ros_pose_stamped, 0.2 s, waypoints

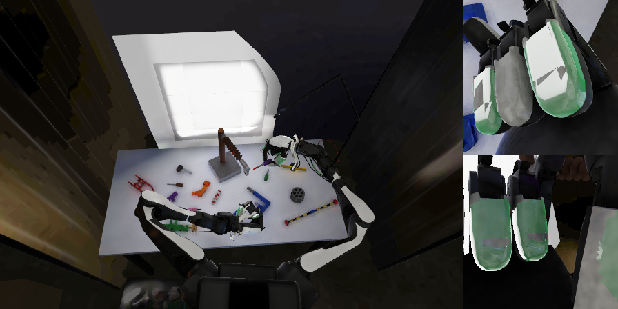R 476 -100 270, -49 80 -36, -85 -52 0, 18, tips 45 98 72, 49 54 77, 24 79 11, 36 79 -5, 51 78 -21. L 306 -43 154, 92 -15 -37, -35 -75 -56, 31, tips 21 -104 68, 22 -45 71, 16 -78 7, 32 -76 -5, 50 -74 -17. Camera -192 45 1306, 56 2 -83, 3 -100 0
right_pose: {position: {x: 0.4756, y: -0.0998, z: 0.2696}, orientation: {x: -0.718, y: 0.403, z: 0.495, w: 0.277}}
right_gripper: {position: 0.0180}
right_thumb: {thumb_x: 0.0451, thumb_y: 0.0979, thumb_z: 0.0718}
right_index: {index_x: 0.0491, index_y: 0.0541, index_z: 0.0768}
right_middle: {middle_x: 0.0243, middle_y: 0.0789, middle_z: 0.0107}
right_ring: {ring_x: 0.0361, ring_y: 0.0791, ring_z: -0.0055}
right_little: {little_x: 0.0508, little_y: 0.0777, little_z: -0.0207}
left_pose: {position: {x: 0.3065, y: -0.0426, z: 0.1539}, orientation: {x: -0.763, y: 0.324, z: -0.543, w: 0.133}}
left_gripper: {position: 0.0311}
left_thumb: {thumb_x: 0.0206, thumb_y: -0.1037, thumb_z: 0.0677}
left_index: {index_x: 0.0217, index_y: -0.0454, index_z: 0.0709}
left_middle: {middle_x: 0.0159, middle_y: -0.0776, middle_z: 0.0070}
left_ring: {ring_x: 0.0324, ring_y: -0.0764, ring_z: -0.0052}
left_little: {little_x: 0.0496, little_y: -0.0743, little_z: -0.0175}

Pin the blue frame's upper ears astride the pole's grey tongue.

right_pose: {position: {x: 0.4774, y: -0.1017, z: 0.2715}, orientation: {x: -0.716, y: 0.398, z: 0.500, w: 0.281}}
right_gripper: {position: 0.0000}
right_thumb: {thumb_x: 0.0451, thumb_y: 0.0983, thumb_z: 0.0719}
right_index: {index_x: 0.0492, index_y: 0.0539, index_z: 0.0769}
left_pose: {position: {x: 0.3198, y: -0.0537, z: 0.1289}, orientation: {x: -0.806, y: 0.288, z: -0.510, w: 0.083}}
left_gripper: {position: 0.0369}
left_thumb: {thumb_x: 0.0207, thumb_y: -0.1033, thumb_z: 0.0676}
left_index: {index_x: 0.0217, index_y: -0.0458, index_z: 0.0708}
